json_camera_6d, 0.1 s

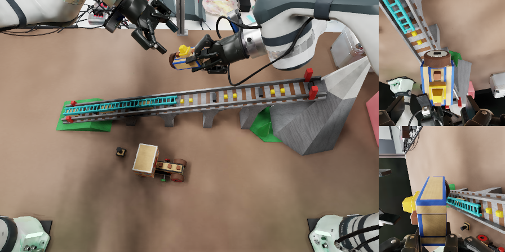R 11 -191 692, -85 19 49, 51 51 69, 32. L -56 -256 681, 70 51 51, 35 -86 37, 88. Camera 847, 3 -45 -89
{"right": {"position": [0.011, -0.191, 0.692], "rotation": [0.121, -0.839, 0.530, 0.513, 0.510, 0.691], "gripper": 0.032}, "left": {"position": [-0.056, -0.256, 0.681], "rotation": [-0.624, 0.082, 0.777, 0.354, -0.857, 0.375], "gripper": 0.088}}

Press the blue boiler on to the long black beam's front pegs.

{"right": {"position": [0.010, -0.191, 0.692], "rotation": [0.121, -0.839, 0.531, 0.513, 0.511, 0.690], "gripper": 0.000}, "left": {"position": [-0.036, -0.244, 0.695], "rotation": [-0.623, 0.082, 0.778, 0.354, -0.857, 0.374], "gripper": 0.087}}
